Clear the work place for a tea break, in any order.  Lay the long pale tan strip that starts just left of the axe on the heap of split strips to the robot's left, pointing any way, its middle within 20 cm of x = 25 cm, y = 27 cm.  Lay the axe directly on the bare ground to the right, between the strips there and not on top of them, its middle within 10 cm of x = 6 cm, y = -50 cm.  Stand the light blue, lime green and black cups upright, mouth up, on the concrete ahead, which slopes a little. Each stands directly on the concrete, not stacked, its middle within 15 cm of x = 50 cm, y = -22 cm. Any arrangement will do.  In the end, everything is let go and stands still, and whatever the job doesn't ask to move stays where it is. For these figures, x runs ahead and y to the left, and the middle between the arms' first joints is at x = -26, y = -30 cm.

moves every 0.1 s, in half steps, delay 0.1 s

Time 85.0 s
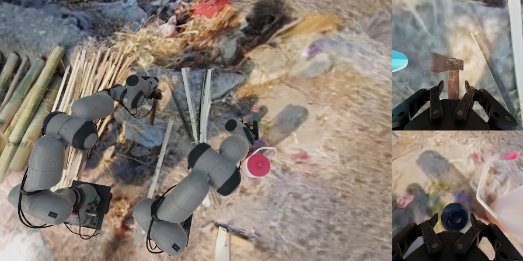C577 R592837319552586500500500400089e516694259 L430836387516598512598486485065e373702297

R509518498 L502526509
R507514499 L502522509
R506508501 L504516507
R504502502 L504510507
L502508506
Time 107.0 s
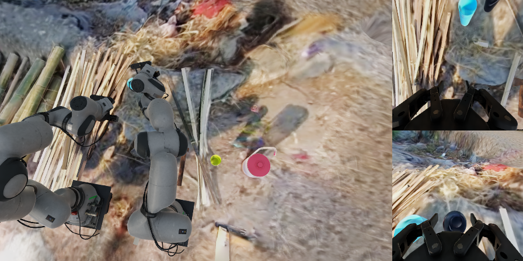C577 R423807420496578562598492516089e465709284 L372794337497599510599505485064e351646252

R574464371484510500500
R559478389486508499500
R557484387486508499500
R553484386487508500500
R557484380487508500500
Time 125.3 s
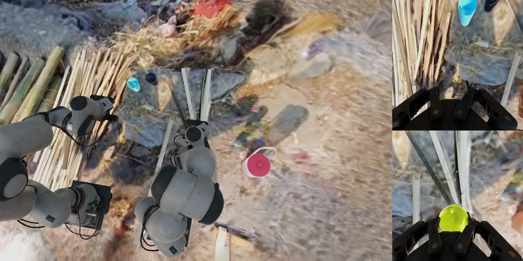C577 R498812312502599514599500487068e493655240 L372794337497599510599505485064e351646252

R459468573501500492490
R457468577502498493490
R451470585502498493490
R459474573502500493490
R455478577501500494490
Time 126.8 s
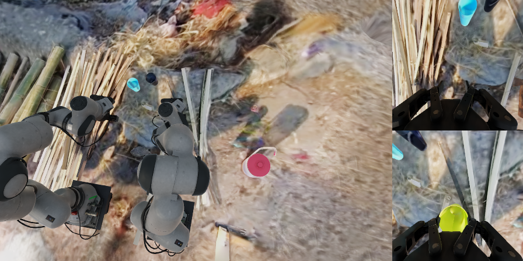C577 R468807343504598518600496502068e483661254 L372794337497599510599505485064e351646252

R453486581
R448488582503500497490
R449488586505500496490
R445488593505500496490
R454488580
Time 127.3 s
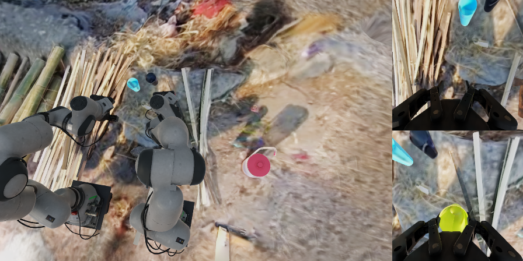C577 R458807353504598520600495506068e480664259 L372794337497599510599505485064e351646252

R451490582505502496490
R449490586505500496490
R446492594503500495490
R457490583
R455494587505500496490
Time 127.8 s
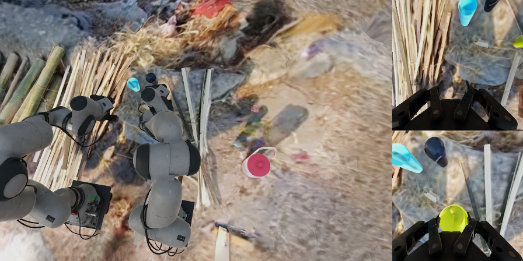C577 R446808365503598521599494511068e476671266 L372794337497599510599505485064e351646252

R454494588505500496490
R449496595505498496490
R460494583503498495490
R458498587503498495490
R458502590505498496490
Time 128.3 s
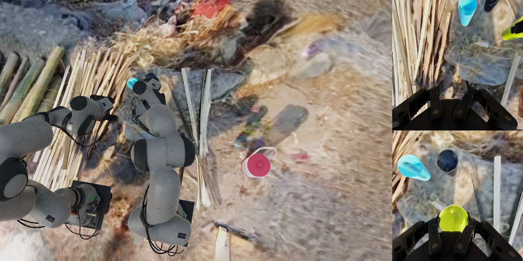C577 R435809375503597522599493515068e472678272 L372794337497599510599505485064e351646252

R453504596505496496490
R466502581505498496490
R467512579505498496490
R472520576505498496490
R478520573503498495490
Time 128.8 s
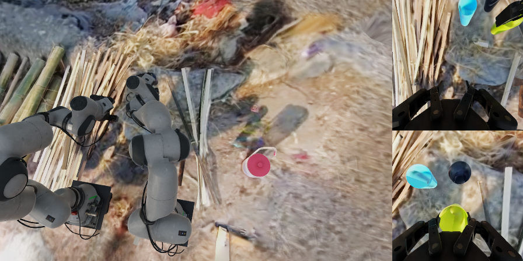C577 R425813385502597524598493520068e467688278 L372794337497599510599505485064e351646252

R489526561
R500526550502504496490
R509522539503506497490
R515510534503506497490
R516502531505506496490
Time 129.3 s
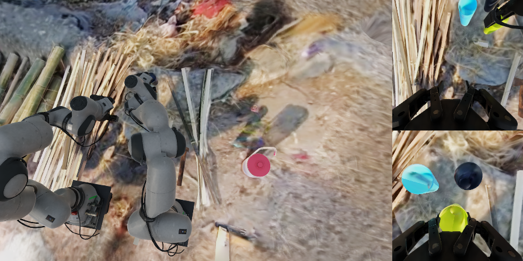C577 R421820389502597524597492522068e463696281 L372794337497599510599505485064e351646252

R514498533505504496490
R511496532506504498490
R511498532506504498490
R513500531506504498490
R513502531506504498490
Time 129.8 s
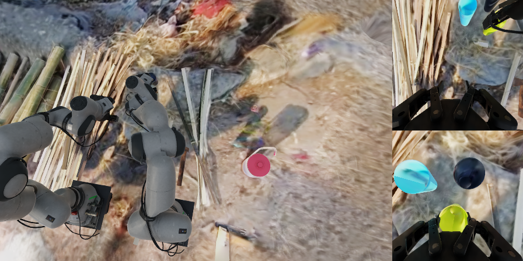C577 R422824389503597523597492522068e462699282 L372794337497599510599505485064e351646252

R513502531506504498490
R513502531506504498490
R513502531504504499490
R513502531504504499490
R513502531504504499490
R513502531504506499490
R513502531504506499490
R513502531504506499490
R514502530504506499490
R514502530504506499490
R514502530504506499490
R514502530504506499490
R514502530504506499490
R511502522504506499521
R507502518504506499521
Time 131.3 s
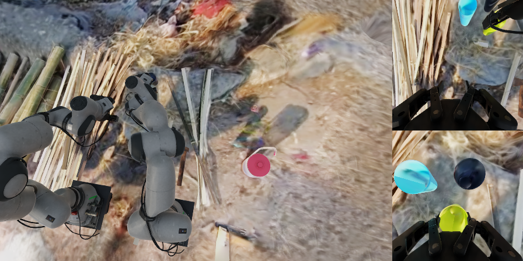C577 R422824390503597524597491522068e462699282 L372794337497599510599505485064e351646252

R507498515504506499521
R504490515504506499514
R507472518507506499505
R508460519507506499500
R507438515507506499500
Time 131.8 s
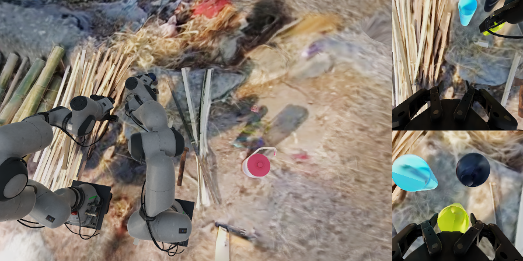C577 R421826388503597523597491523089e461700282 L372794337497599510599505485064e351646252

R508418509507506499500
R508394501507506499500
R508380488504506499500
R520362468503508500500
R533352452500508500500
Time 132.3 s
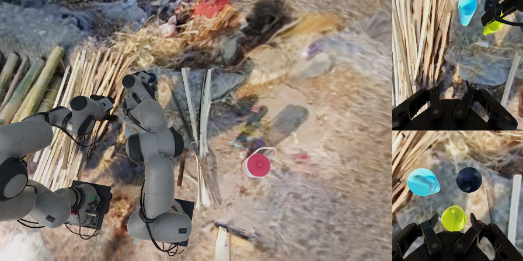C577 R420815390503596526597490523089e462693280 L372794337497599510599505485064e351646252

R559354430499508498500
R557388437497506497500
R570396424497506497500
R563422429
R558436436
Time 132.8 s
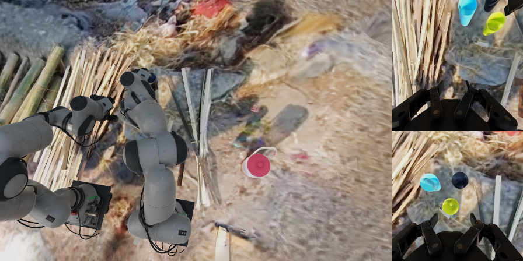C577 R425798384503596527597491521089e465678272 L372794337497599510599505485064e351646252

R550448448
R539454460
R528460471
R523462478
R520464483
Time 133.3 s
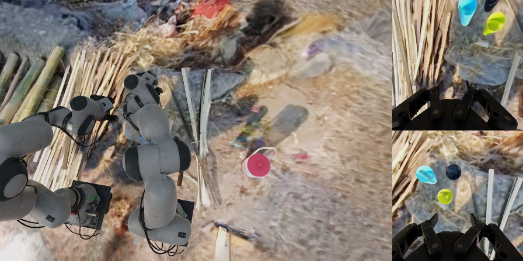C577 R433793375505597524597490520089e469669266 L372794337497599510599505485064e351646252

R520466486
R521466488
R519466489
R515466493
R509466498
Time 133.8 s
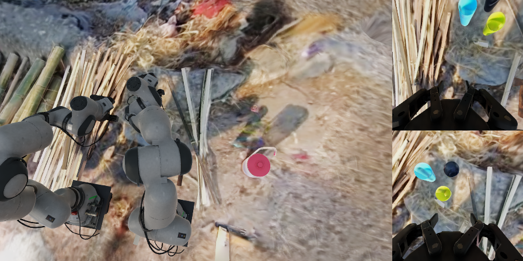C577 R436793372505597524597490520089e470667264 L372794337497599510599505485064e351646252

R504468499
R503468500
R504468502
R504468505
R504468505
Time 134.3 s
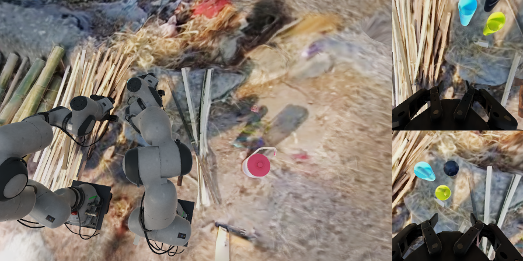C577 R437793371505597524597490520089e470666263 L372794337497599510599505485064e351646252

R504468505
R504468505
R504468505
R504468505
R505472503
R504480499
R503490497
hold
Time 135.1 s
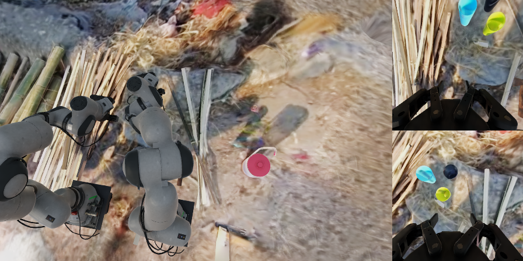C577 R437789372505596526598490520089e471665261 L372794337497599510599505485064e351646252

R497504500
R497504500
R497504503
R497504503
R497504503
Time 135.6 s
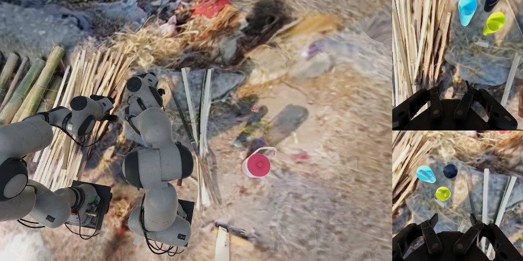C577 R438788372505596526598490520089e471664261 L372794337497599510599505485064e351646252

R497504503
R497504503
R497504503
R497504503
R497504503
